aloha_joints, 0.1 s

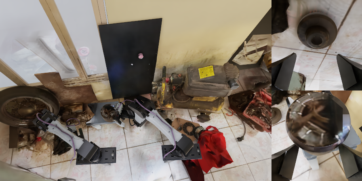R joints 42 177 77 77 -27 -11, 321 157 214, 31 89 -35, 95 -33 0, 87. L joints 55 176 71 18 3 35, 139 456 94, 7 2 -100, 34 -94 0, 87. Camera -112 34 1413, 46 -3 -89, -4 -100 1
[0.963, 3.076, 1.244, 0.318, 0.047, 0.615, 1.00, 0.735, 3.096, 1.352, 1.343, -0.464, -0.194, 1.00]

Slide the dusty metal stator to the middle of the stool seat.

[0.963, 3.076, 1.244, 0.318, 0.047, 0.615, 1.00, 0.732, 3.191, 1.442, 1.288, -0.451, -0.204, 1.00]
